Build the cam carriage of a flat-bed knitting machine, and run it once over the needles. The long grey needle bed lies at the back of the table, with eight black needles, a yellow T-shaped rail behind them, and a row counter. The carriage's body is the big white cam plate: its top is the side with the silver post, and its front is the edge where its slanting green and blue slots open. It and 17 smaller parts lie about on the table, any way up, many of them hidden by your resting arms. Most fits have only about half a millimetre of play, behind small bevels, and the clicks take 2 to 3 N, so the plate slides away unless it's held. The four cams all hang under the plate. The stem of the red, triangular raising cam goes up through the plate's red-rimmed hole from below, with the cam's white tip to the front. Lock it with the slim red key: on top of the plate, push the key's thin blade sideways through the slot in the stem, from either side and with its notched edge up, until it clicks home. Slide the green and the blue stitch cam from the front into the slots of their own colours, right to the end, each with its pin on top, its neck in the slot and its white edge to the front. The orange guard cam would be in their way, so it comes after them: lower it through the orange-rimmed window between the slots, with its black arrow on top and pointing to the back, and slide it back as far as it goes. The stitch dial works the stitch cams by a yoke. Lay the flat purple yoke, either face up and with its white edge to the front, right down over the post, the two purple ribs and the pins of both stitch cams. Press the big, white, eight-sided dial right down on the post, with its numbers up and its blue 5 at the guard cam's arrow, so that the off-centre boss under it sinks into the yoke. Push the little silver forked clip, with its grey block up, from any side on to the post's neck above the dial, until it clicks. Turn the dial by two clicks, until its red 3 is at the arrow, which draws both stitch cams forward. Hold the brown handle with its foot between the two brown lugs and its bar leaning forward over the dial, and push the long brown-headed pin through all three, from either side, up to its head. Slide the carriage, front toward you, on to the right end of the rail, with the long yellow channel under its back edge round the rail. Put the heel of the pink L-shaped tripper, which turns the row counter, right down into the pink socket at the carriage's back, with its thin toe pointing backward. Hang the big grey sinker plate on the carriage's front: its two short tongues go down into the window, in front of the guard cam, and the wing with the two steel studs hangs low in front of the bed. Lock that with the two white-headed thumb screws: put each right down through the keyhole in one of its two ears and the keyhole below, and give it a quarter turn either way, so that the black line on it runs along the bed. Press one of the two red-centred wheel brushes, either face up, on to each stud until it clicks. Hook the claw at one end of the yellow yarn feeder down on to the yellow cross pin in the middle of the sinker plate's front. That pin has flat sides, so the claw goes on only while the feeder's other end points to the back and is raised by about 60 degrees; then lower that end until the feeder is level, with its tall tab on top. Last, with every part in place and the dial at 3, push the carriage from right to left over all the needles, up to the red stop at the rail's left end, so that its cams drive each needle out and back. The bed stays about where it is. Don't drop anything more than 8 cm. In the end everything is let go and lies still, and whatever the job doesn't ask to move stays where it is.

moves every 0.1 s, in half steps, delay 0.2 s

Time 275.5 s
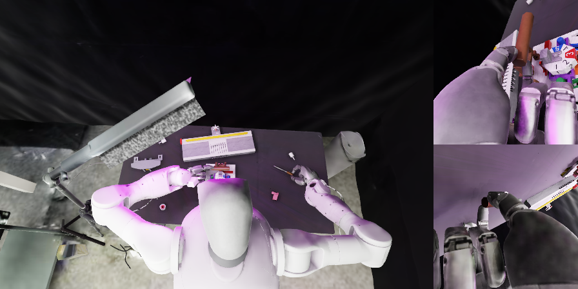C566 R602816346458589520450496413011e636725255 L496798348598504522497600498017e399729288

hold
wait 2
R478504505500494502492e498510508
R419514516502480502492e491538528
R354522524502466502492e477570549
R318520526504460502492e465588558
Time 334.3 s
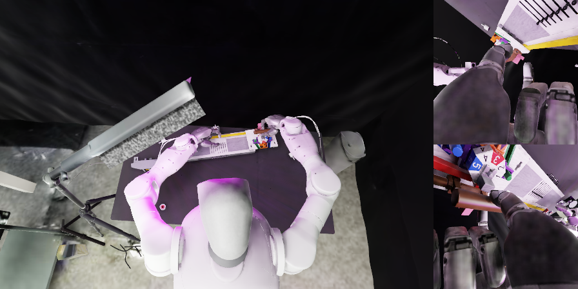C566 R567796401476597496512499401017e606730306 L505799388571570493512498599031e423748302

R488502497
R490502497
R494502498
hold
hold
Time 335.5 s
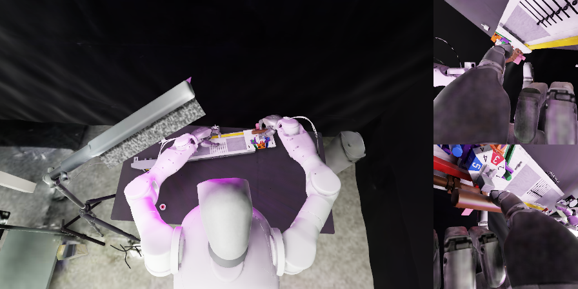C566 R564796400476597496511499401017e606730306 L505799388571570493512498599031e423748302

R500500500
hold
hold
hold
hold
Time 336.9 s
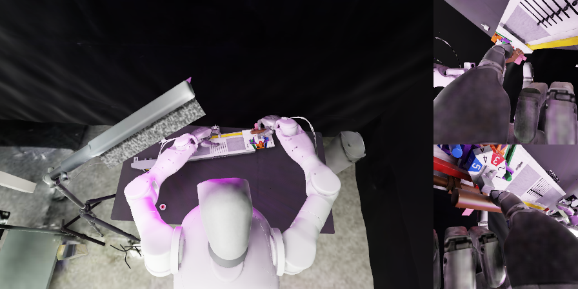C566 R562796400477597497509499400017e606730306 L505799388571570493512498599031e423748302

R484502495
R484502497
R484502497
R488502495
R486500495
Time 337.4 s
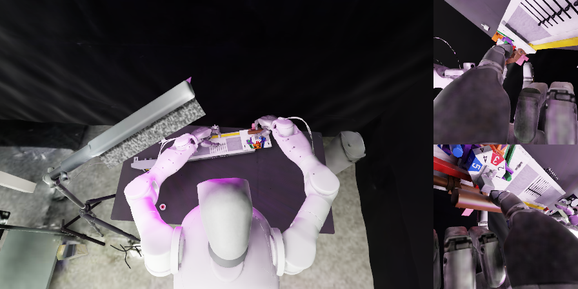C566 R558796400477597497510499400017e605730306 L505799388571570493512498599031e423748302

R486502497
R490502497
R490500495
R490500495
R492502498
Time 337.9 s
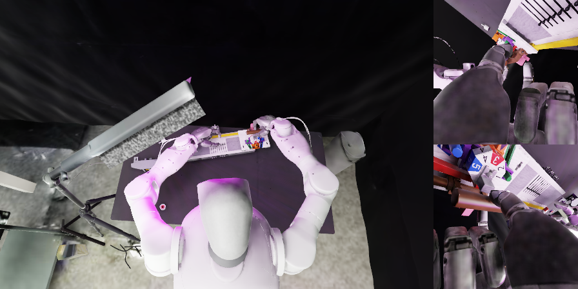C566 R555796399477597497510499400017e604730307 L505799388571570493512498599031e423748302

R494502498
R492502498
R492500498
R490500497
R488502495
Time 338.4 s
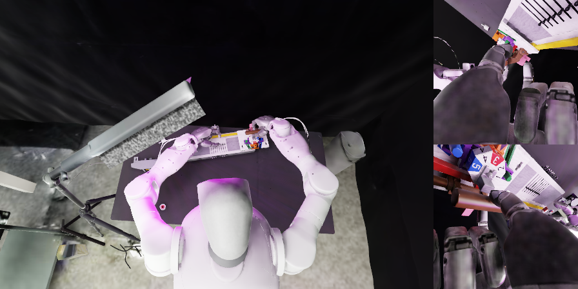C566 R554796399477597497509499400017e604730307 L505799388571570493512498599031e423748302

R486502495
R492502498
R492500498
R494500498
R494502498
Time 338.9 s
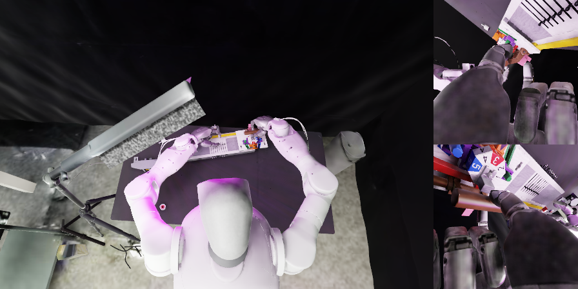C566 R552796399477597497509499400017e604731307 L505799388571570493512498599031e423748302

R494502498
R494500498
R496500498
R496502498
R496502498
R496502498
R496500498
R496500498
R496502498
R496502498
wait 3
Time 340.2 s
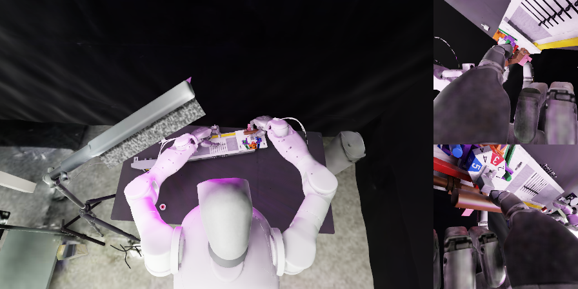C566 R551796399477597497510499400017e603731307 L505799388571570493512498599031e423748302

hold
R500500498500500498523
R500500498500500498523
R502500500500500500516
R504498502
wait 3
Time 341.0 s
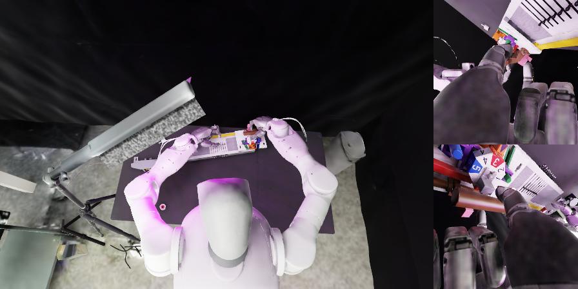C566 R551797398477597496510498401034e604731307 L505799388571570493512498599031e423748302

R504488502
R506476502
R506472500
R504480500
R504492500
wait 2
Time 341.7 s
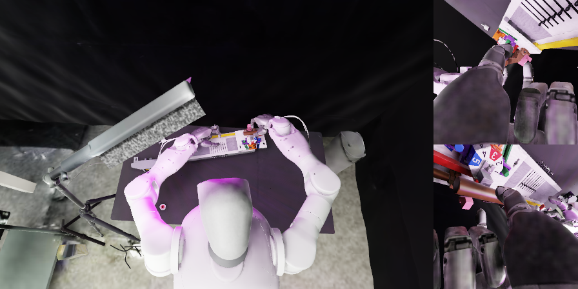C566 R552792399477597497510499401034e605729306 L505799388571570493512498599031e423748302

hold
R526494499500502504500e513502491
R588482499505504514500e542504466
R638472495509506521500e563504447
R621474492507508514500e551502453
R552488495504504506500e523500477
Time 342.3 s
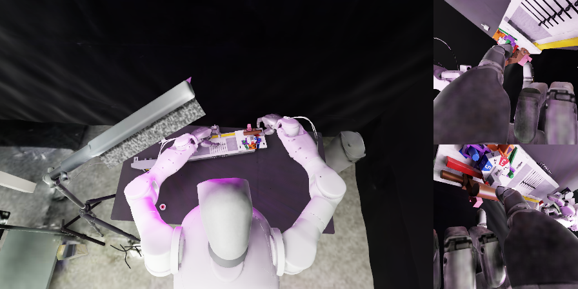C566 R564789399470595499508502400034e610729303 L505799388571570493512498599031e423748302

R508498498
hold
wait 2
R494508498504500502500e502508494
R480524491511506511500e511528479
R473534485519512517500e518546461
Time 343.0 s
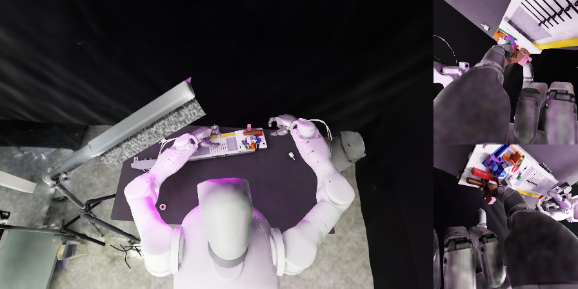C566 R575787398465594503506505400034e616730297 L505799388571570493512498599031e423748302

R477530481521516521500e521552451
R487518481519518519500e519542451
R497508486513514513500e514526465
R500502494506506504500e507510484
R502500498
